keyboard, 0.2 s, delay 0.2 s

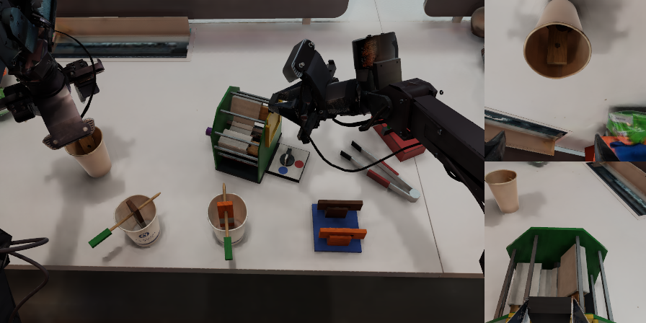R 44 534 495, -84 42 35, 38 -1 93, 26. L -328 512 483, -17 92 34, -89 1 -47, 59. Camera 711, -3 82 57, 100 4 0

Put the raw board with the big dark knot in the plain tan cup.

R> x26 L> r6 s1
